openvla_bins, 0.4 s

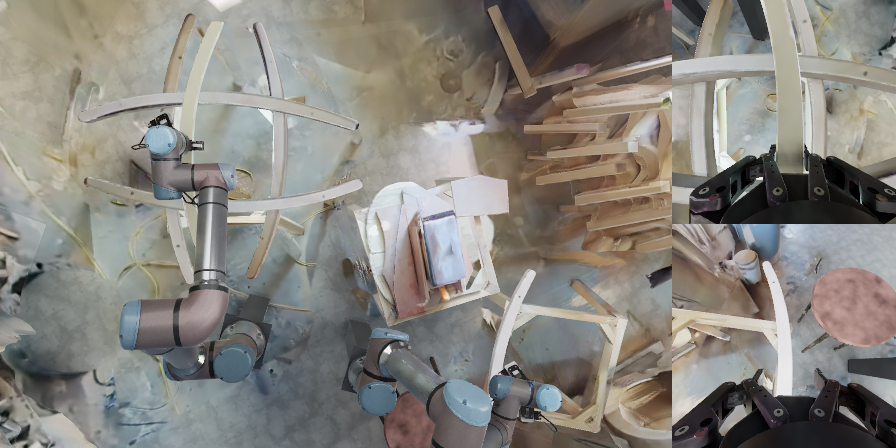R 600 571 1840, -8 19 98, -99 -10 -6, 80. L -469 -246 1655, -5 -10 99, -100 -5 -6, 42. Camera 2285, 5 8 -100

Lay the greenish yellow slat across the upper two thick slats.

128 128 129 128 128 128 233 128 128 128 128 128 128 6
